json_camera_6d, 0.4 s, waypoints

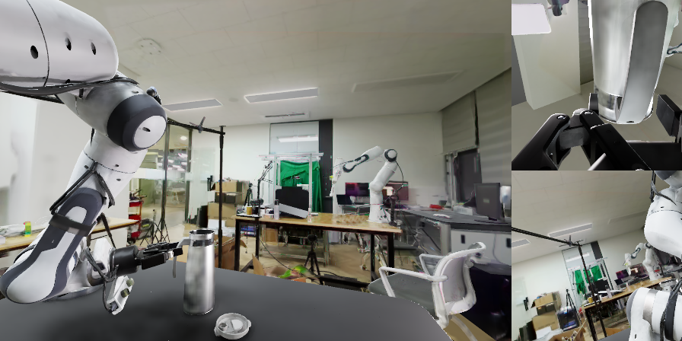R -233 237 623, 93 -11 36, -36 5 93, 56. Camera 383, 2 -100 7
{"arm": {"position": [-0.233, 0.237, 0.623], "rotation": [0.123, 0.992, -0.012, -0.356, 0.055, 0.933], "gripper": 0.056}}

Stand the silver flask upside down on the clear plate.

{"arm": {"position": [-0.229, 0.237, 0.629], "rotation": [0.101, 0.995, -0.019, -0.394, 0.058, 0.917], "gripper": 0.056}}
